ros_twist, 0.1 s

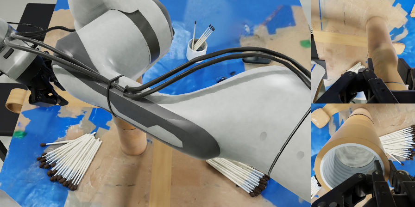R 321 109 424, 7 8 -99, -77 63 -1, 14. L 305 224 403, 5 -37 -93, 99 12 0, 41. Camera -60 -23 993, 51 3 -86, 5 -100 0

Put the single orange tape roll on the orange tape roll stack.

right_twist: {linear: {x: 0.000, y: 0.000, z: 0.000}, angular: {x: 0.00, y: 0.00, z: 0.00}}
right_gripper: {position: 0.000}
left_twist: {linear: {x: 0.000, y: 0.000, z: 0.000}, angular: {x: 0.00, y: 0.00, z: 0.00}}
left_gripper: {position: 0.040}
